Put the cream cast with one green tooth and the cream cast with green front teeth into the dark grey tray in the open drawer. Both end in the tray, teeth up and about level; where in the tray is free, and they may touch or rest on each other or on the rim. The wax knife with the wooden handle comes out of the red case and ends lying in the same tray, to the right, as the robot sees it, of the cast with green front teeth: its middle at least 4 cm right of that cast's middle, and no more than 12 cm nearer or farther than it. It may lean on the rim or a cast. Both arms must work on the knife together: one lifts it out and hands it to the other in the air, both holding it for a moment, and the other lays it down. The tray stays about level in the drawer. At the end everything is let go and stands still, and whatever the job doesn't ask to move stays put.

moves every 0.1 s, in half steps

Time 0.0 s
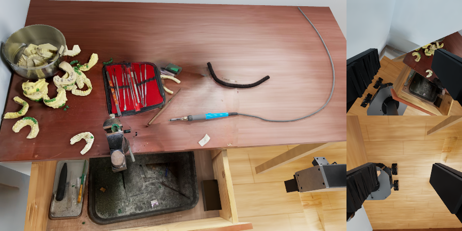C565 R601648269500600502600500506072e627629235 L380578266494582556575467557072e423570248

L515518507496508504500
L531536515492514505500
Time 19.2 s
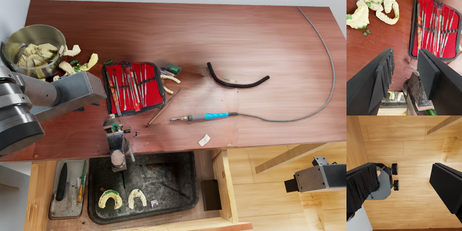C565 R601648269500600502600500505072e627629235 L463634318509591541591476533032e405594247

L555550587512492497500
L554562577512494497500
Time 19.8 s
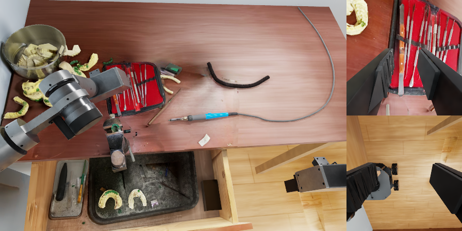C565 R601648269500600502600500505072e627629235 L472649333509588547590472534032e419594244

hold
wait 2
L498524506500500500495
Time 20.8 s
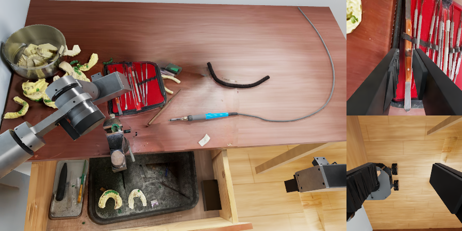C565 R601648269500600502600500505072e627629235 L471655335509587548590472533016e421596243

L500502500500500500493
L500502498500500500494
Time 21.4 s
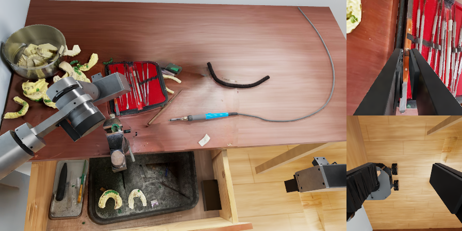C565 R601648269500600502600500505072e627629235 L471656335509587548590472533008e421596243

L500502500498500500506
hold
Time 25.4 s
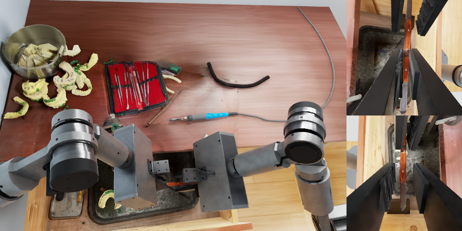C565 R520645269451587496491499600023e599629246 L509644268543589489513481403008e420601242

R494516498498500500493
R498504500500500500495
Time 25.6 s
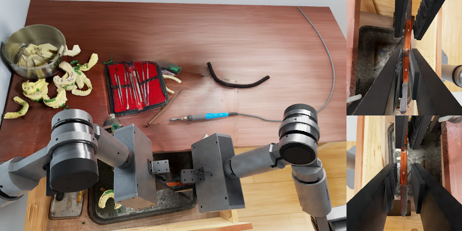C565 R519647269451587496491500600018e599630246 L509644268543589489513481403008e420601242

R500500500500500500493
R500500500500500500495
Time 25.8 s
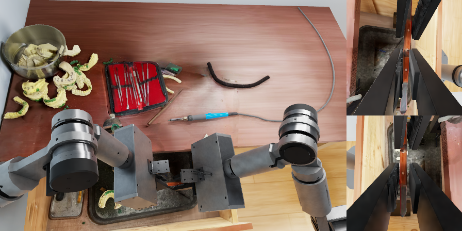C565 R519647269451587496491500600013e599630246 L509644268543589489513481403008e420601242

R500500500500500500494
R500500500500500500495
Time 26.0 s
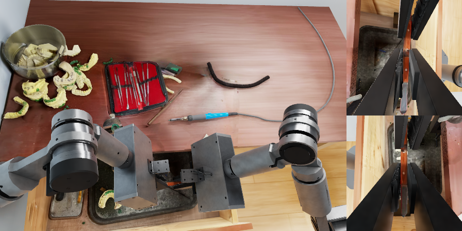C565 R519647269451587496491500600009e599630246 L509644268543589489514481403008e420601242

R500500500500500500495
R500500500500500500495
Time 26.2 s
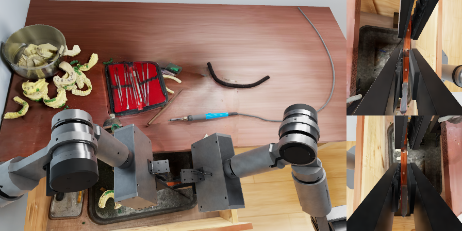C565 R519647269451587496491500600008e599630246 L509644268543589489514481403008e420601242

R500500500500500500495
R500500500500500500506
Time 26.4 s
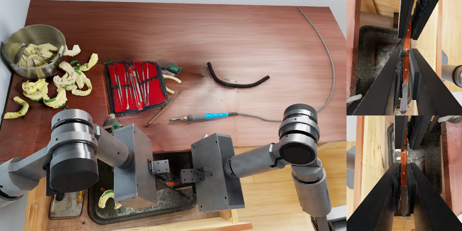C565 R519647269451587496491500600008e599630246 L509644268543589489514481403008e420601242

hold
hold
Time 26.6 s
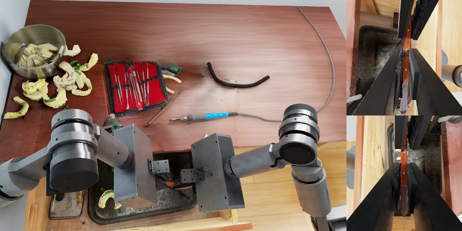C565 R519647269451587496491500600009e599630246 L509644268543589489514481403008e420601242

hold
hold
hold
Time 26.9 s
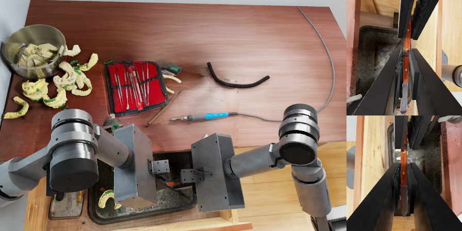C565 R519647269451587496491500600009e599630246 L509644268543589489514481403008e420601242

L500500500500500500515
L500500500500500500515
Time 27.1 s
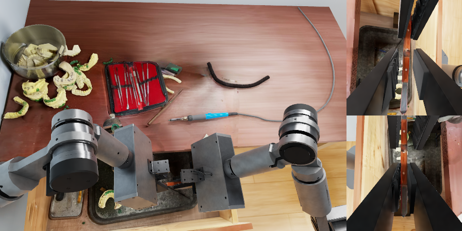C565 R519647269451587496491500600009e599630246 L509644268543589489514481403021e420601242

hold
hold
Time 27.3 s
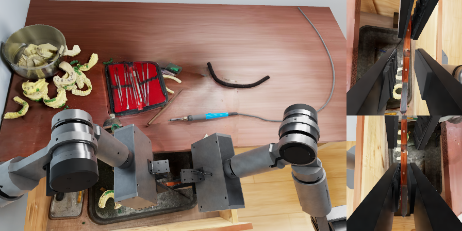C565 R519647269451587496491500600009e599630245 L509644268543589489514481403023e420601242

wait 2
R494530498498506500500 L486474503
R488560497494512501500 L471448508
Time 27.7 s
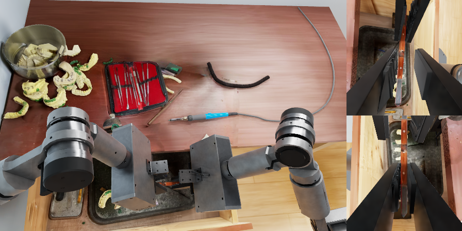C565 R518651269451587497494500600009e599632243 L507641268544589488513480403023e419600242

R484594495490518501500 L445440507500500500510
R483618493488524501500 L421442504500500500510
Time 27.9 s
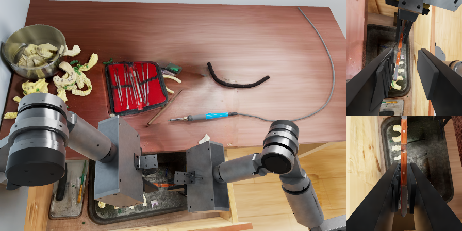C565 R516662269450586498503504600009e600637237 L500634269543589488513481403032e414598244

R481620488482530502500 L430456502500498500509
R477616488478538502500 L442468501500498500507
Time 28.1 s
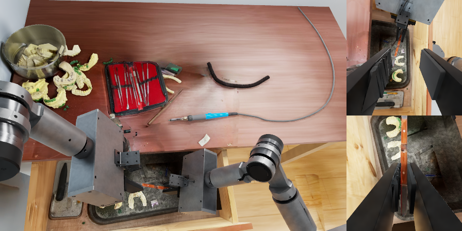C565 R513674269448586499516511598009e601642230 L493630269543589488514481403039e409598246

R479596490476546504500 L470484501
R481574490473550506500 L494496501
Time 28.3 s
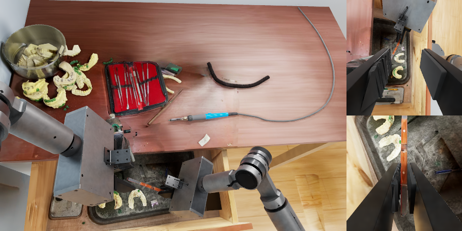C565 R511684268447585500533521592009e599646223 L491628269543589488514480403040e407598246

R488558495482534502500
R494548496490514501500
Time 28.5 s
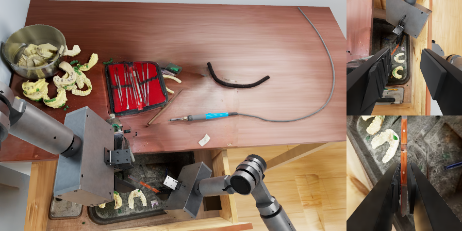C565 R510690267446584501542527587009e598648219 L491628269543589488514480403040e407598246

R496530500496506502500
R500518500
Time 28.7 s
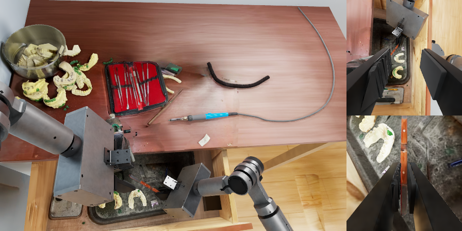C565 R510693268446584501544528585009e598649218 L491628269543589488514480403040e407598246

R500510500 Le492492503
Le492492503
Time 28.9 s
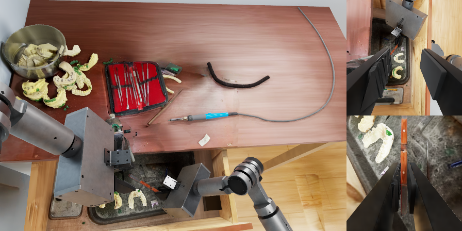C565 R510693268445584501544528585009e598649218 L491629268543589488514480403040e406597246

hold
hold
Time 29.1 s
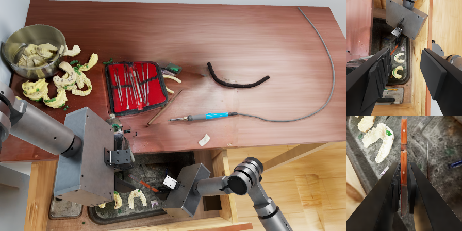C565 R510693268445584501544528585009e598649218 L491629269543589488514480403040e406597246

hold
hold
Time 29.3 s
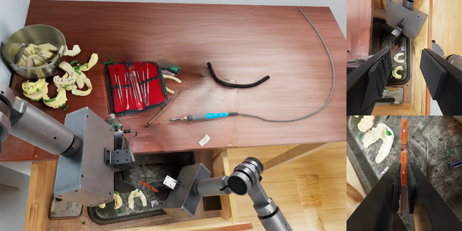C565 R510693268445584501544528585009e598649218 L491629269543589488514480403040e406597246

R500500500500500500514
R500500500500500500509
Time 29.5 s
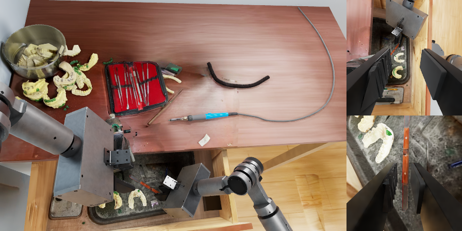C565 R510693268445584501544528585019e598649218 L490629269543589488514480403040e406597246

hold
hold
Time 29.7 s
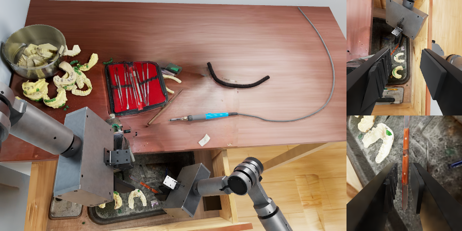C565 R510693268445584501544528585018e598649218 L490629269543589488514480403040e406597246

hold
R500476498
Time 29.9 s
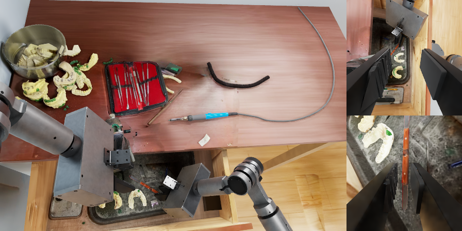C565 R510693267445584501544528585018e598649218 L490629269543589488514480403040e406597247

R500454496
R506430500
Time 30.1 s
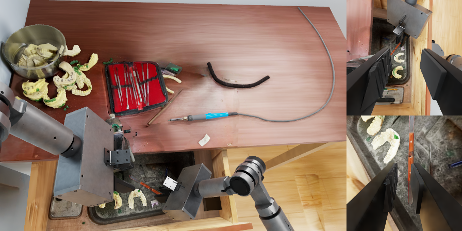C565 R510687266446584500544529585018e598648219 L490629269543589488514480403040e406597247

R512410505
R515398507
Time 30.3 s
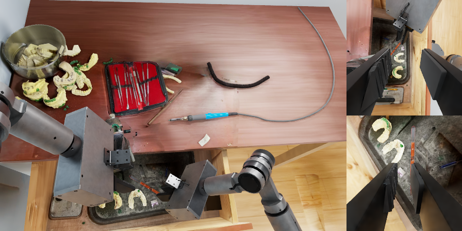C565 R511677266446584500544529585018e598646223 L490629269543589488514480403040e406597247

R522392504
R528398504502500500516
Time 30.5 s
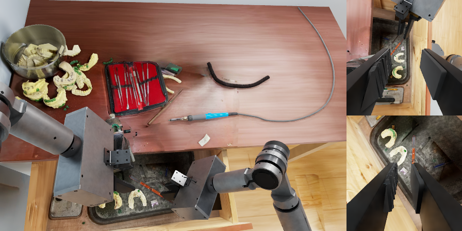C565 R514666266446584500544529585024e598643228 L490629269543589488514480403040e406597247

R532404503502500500516
R526428502502500500509
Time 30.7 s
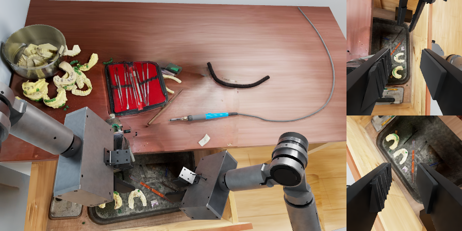C565 R518656267446584500544528585036e598641232 L490629269543589488514480403040e406597247

R518452503502500500506
R510476501
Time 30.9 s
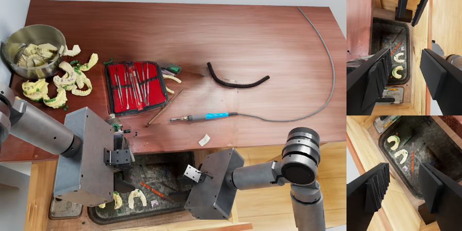C565 R519652267446584500544528586039e598639235 L490629269543589488514480403040e406597247

R502494500
hold
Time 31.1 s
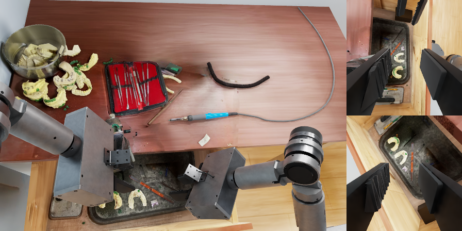C565 R519651267445584501544528586039e598639235 L490629269543589488514480403040e406597247

hold
hold
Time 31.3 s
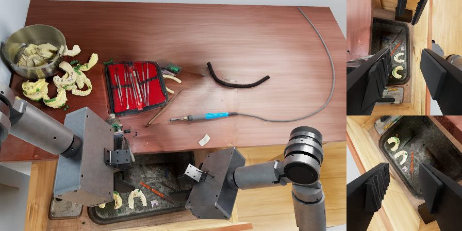C565 R519651267445584501544528586039e598639235 L490629269543589488514480403040e406597247

hold
hold
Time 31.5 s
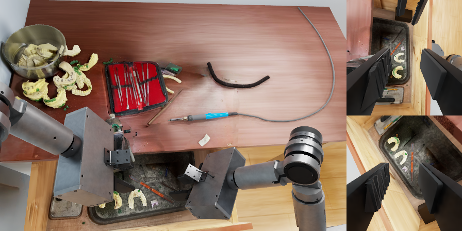C565 R519651267445584501544528586039e598639235 L490629269543589488514480403040e406597247

hold
hold
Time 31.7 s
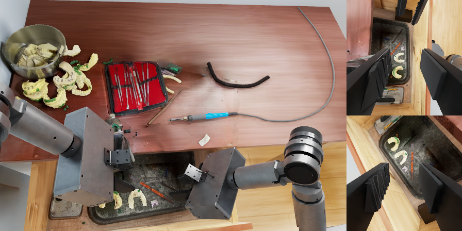C565 R519651267445584501544528585039e598639235 L490629269543589488514480403040e406597247

hold
hold
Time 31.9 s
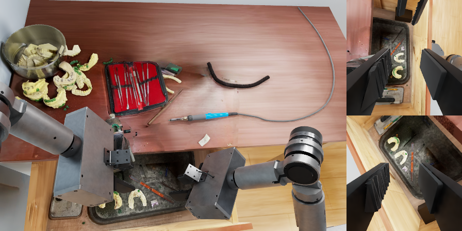C565 R519651267445584501544528585039e598639235 L490629269543589488514480403040e406597247

hold
hold
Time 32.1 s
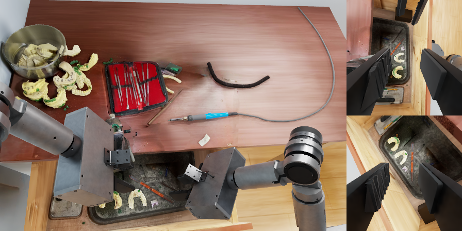C565 R519651267445584501544528585039e598639235 L490629269543589488514480403040e406597247

done
